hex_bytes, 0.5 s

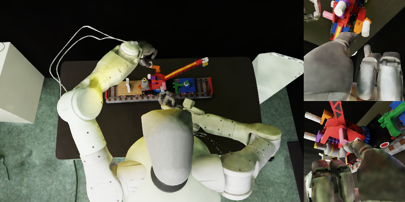R 54 1143 438, -20 17 97, 97 17 17, 0, tips -25 -93 190, -23 -95 190, -15 -76 99, 4 -80 92, 22 -87 79. L -19 1032 562, 16 98 -6, 34 1 94, 28, tips -34 86 194, -32 121 194, -12 79 97, 5 80 91, 24 86 80. Camera 1301, -1 95 32, 100 1 0

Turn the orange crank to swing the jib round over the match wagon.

800800800800800800FFF80080080080080080080080080080080080080080080080E80685A7FD8017E8AFB800800800800800800800800800800800800800800800
